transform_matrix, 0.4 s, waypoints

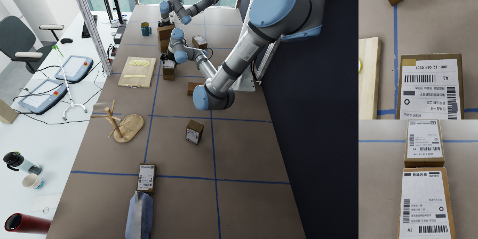R 567 -534 80, 0 -49 -87, -100 1 0, 88. L 508 -6 113, 21 -28 -94, -97 4 -23, 87. Camera 408 1111 1003, 1 -57 -82, -100 -3 1
right matrix: -0.007 -1.000 0.000 0.567 -0.869 0.006 -0.495 -0.534 0.495 -0.004 -0.869 0.080; gripper: 0.088
left matrix: -0.102 -0.972 0.211 0.508 -0.961 0.041 -0.275 -0.006 0.259 -0.231 -0.938 0.113; gripper: 0.087

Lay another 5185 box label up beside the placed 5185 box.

right matrix: -0.007 -1.000 0.001 0.567 -0.869 0.006 -0.494 -0.534 0.494 -0.004 -0.869 0.080
left matrix: -0.101 -0.994 -0.032 0.510 -0.961 0.106 -0.256 -0.014 0.258 0.005 -0.966 0.084; gripper: 0.088
